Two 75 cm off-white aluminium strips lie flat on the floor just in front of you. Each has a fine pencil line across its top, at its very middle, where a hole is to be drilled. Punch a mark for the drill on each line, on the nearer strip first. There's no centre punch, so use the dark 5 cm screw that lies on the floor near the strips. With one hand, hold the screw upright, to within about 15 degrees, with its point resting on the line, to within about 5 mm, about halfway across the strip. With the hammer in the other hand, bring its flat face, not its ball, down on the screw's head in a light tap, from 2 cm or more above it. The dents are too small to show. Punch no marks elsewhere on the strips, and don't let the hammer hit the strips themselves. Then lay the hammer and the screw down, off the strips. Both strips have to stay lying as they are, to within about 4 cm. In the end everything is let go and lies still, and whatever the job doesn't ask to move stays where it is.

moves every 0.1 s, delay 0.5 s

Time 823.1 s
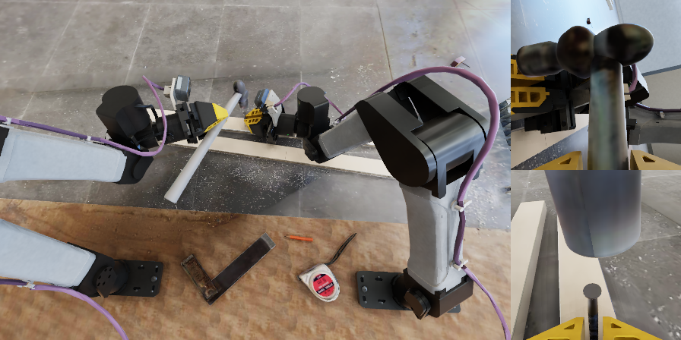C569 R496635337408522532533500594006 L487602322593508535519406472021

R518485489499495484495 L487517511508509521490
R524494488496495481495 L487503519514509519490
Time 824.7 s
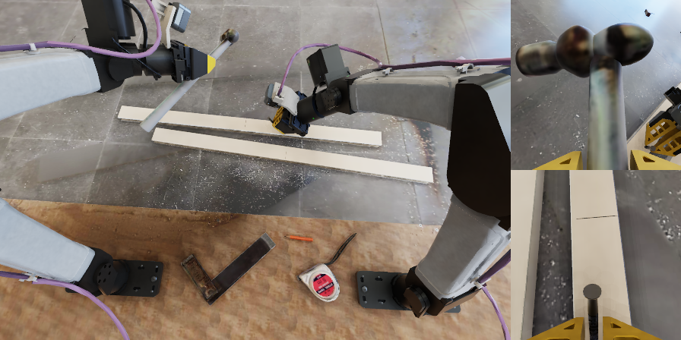C569 R516633333434574514520499598006 L479600355582541540555462425021

R550498501492499469495 L488523534512506519490
R550499502492500469495 L488524534513505519490
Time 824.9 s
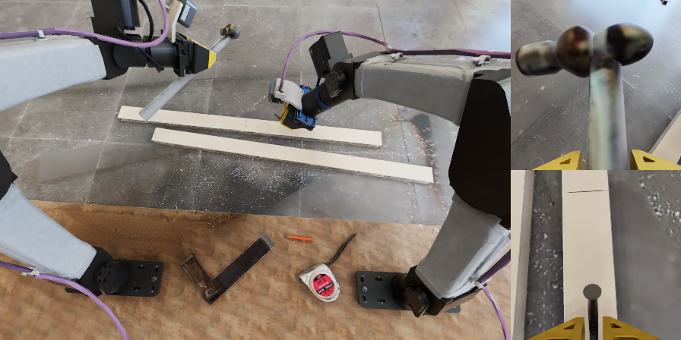C569 R521630334444582513518497598006 L478602361578545543557475422021

R550497504494500469495 L488524535513505519490
R549497503494500469495 L488525535513504518490
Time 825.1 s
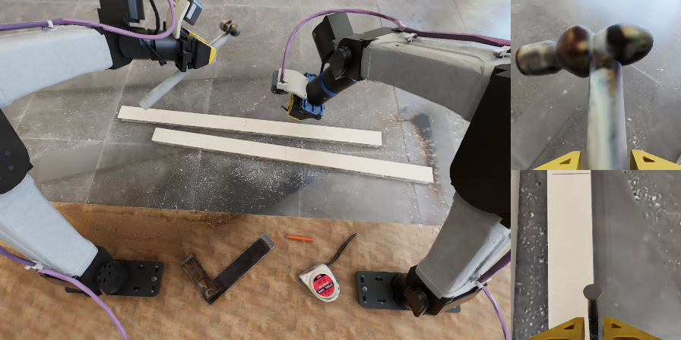C569 R526625337454588514516493598006 L478604368575549545557488419021

R549498503493500469495 L490526537514504517490
R547500503493500470495 L492533531510503514490
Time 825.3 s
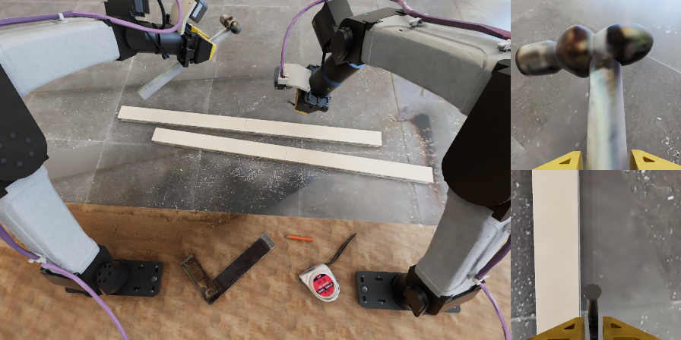C569 R530624340466593513513491599006 L477606375571552548556500417021

R545501502493500471495 L495539528506503510490
R536506504494500477495 L498545518500503505490
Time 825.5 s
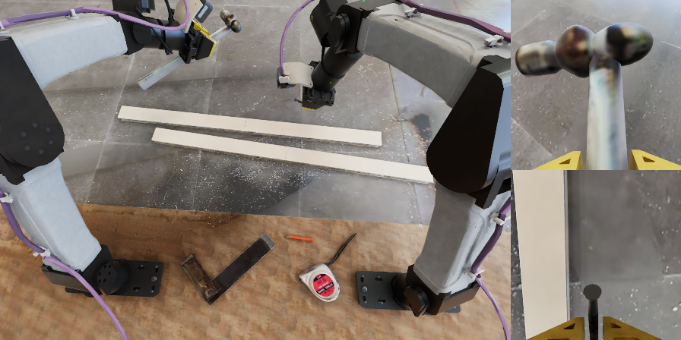C569 R535624342479597510512492599006 L476609381567554552554513417021

R526511508496500482495 L501548510495502500490
R515523509496501490495 L501544502492501498490
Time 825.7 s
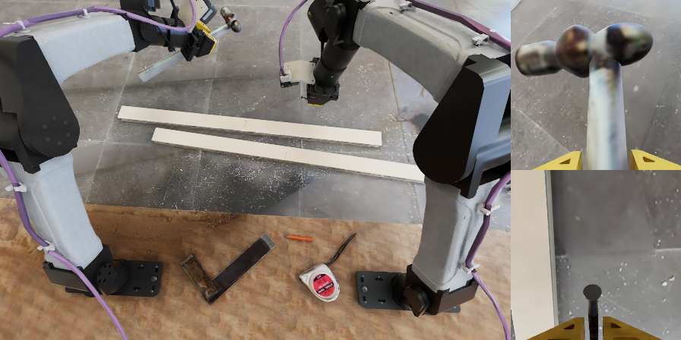C569 R540624344492599509510492599006 L475612388562555555551525418021

R507532507495501495495 L502538499492501497490
R505532502494501497495 L502526500494501496490
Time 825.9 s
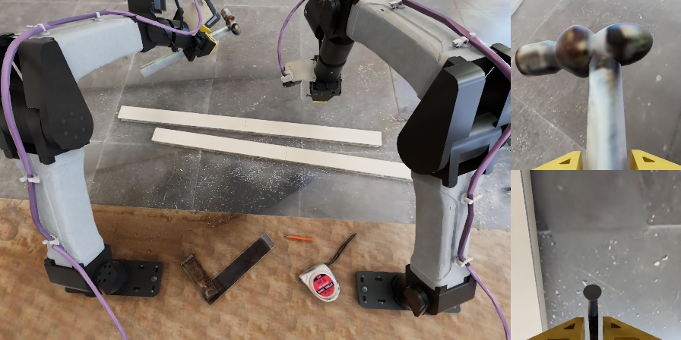C569 R544625347504600508508492599006 L474618393558557557548533419021

R505528500494501498495 L502517500495501496490
R505516499496502498495 L501511501496501496490
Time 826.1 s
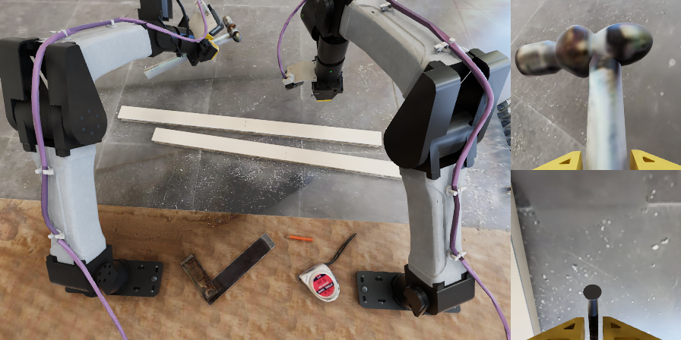C569 R547628349513599506507493599006 L474626396557560557546534418021

R505507499 L502508500497501496490
R506499497 L502506498497501496490
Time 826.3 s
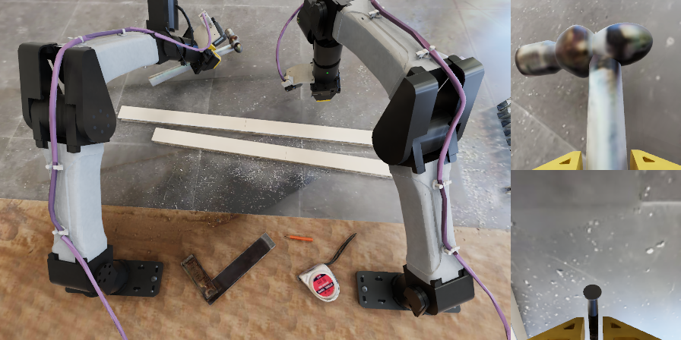C569 R547632352517598505507494600006 L474635396556563554545531417021

R506496496 L501505497496501496490
R506495497 L501504497497501496490
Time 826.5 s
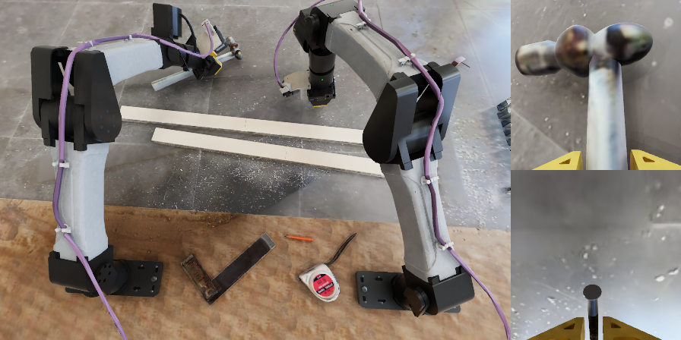C569 R547640352518598502507497600006 L474640395556565552545529416021

R506495497 L501504497497501496490
R506495497 L501504497497501496490
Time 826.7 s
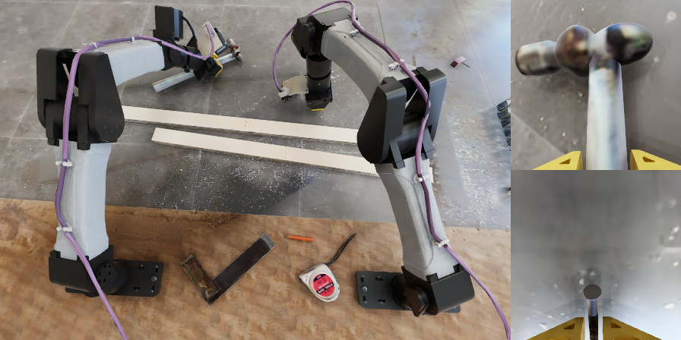C569 R547644353518598501507498600006 L474641396556565552545529416021

R506496496 L501504497497501496490
R506497495 L502503497497501496490
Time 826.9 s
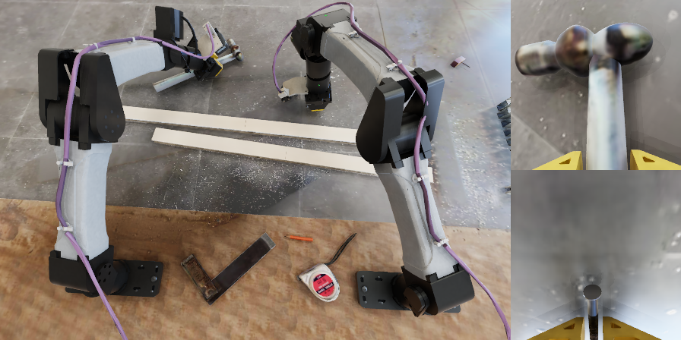C569 R547644353518598501507498600006 L474642396556565552545529416021

R506497496 L502502497497501496490
R505497498 L501499498498501497490
R504497499 L501497499
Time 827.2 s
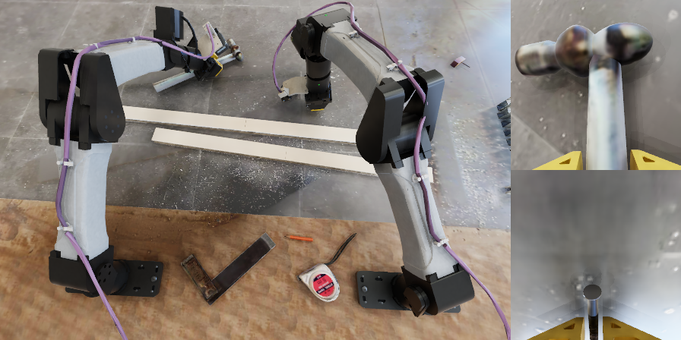C569 R547644353518598501507498600006 L474642396556565552545529416021

R502497499 L500497500
R501497500
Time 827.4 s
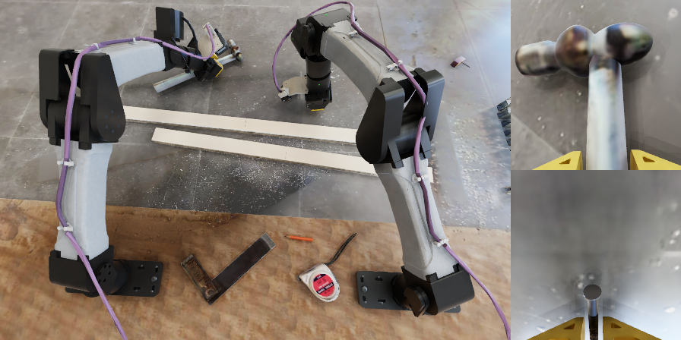C569 R547644353518598500507498600006 L474642396556565552546528416021

R500497501
R500498501
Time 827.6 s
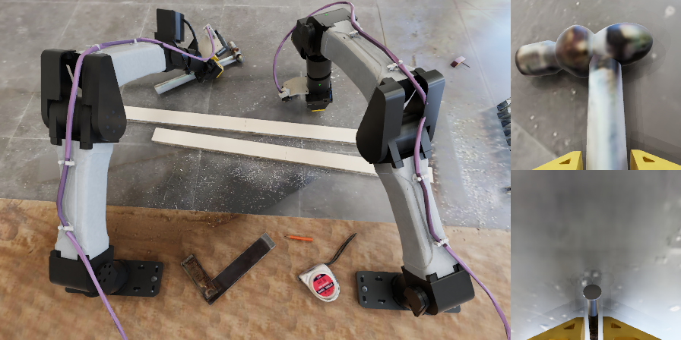C569 R548644352519598499507499600006 L474643396557565551546526415021

R500497501 L500501498
R500498501 L500501498
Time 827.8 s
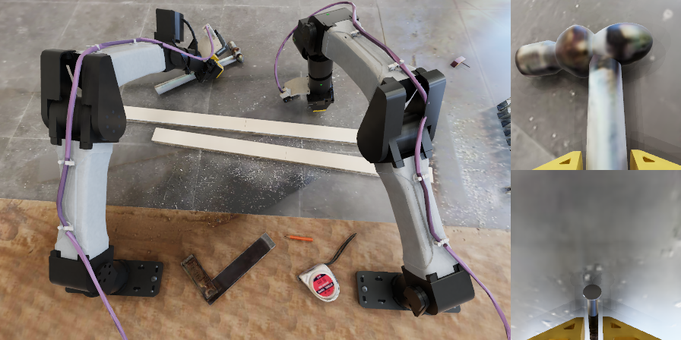C569 R548644352519598498507500600006 L474643396558564550546525415021

R500498501 L500501498
R500498501 L500501498
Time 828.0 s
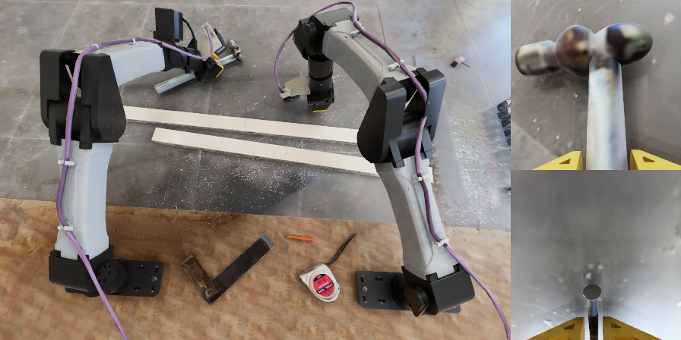C569 R548644352519598498508500600006 L474642396558564551546525415021

R500498501
R499498501 L500501499
R499497501 L500501499
R499497502
R499497502
R499497502
R499497502
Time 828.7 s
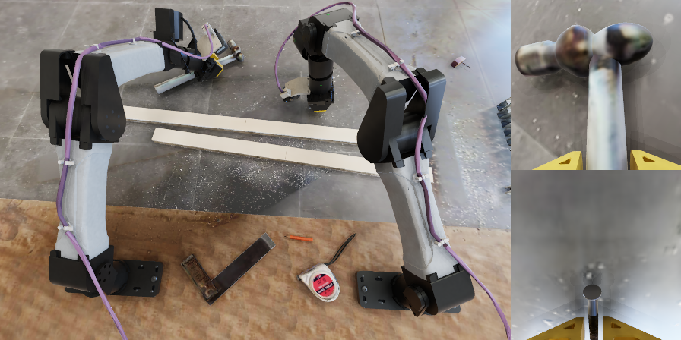C569 R549644352520598498508500600006 L474642396558564550546525415021

R499497502501499501525 L500499500501500500526
R499497502501499501525 L500500500501500500526
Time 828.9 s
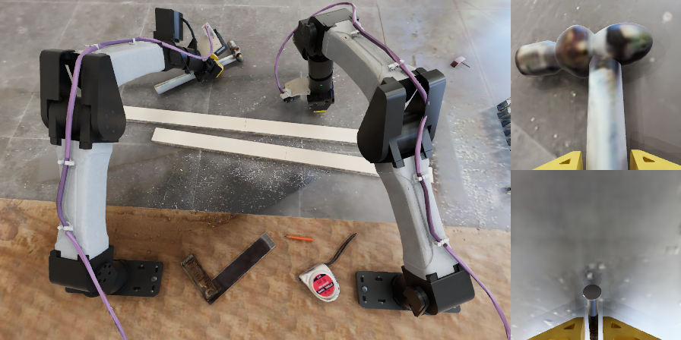C569 R549644352520598498508501600006 L474643395558564550546525415021

R499497502501499501518 L500500500500500500522
R499497502 L498506496497499501500
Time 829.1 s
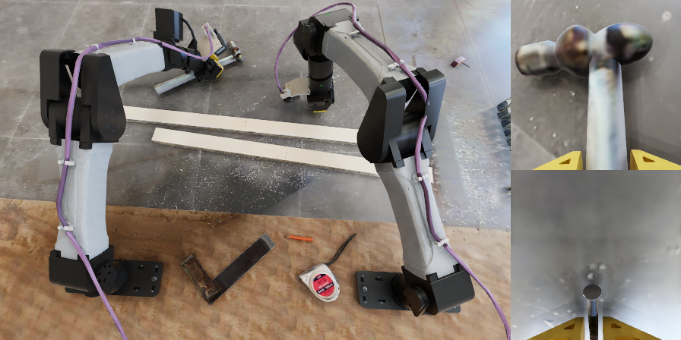C569 R549644352520598498508501600006 L474643395558564550546525415021

R499497502 L497510494496499502500
R499498501 L497511493495499502500
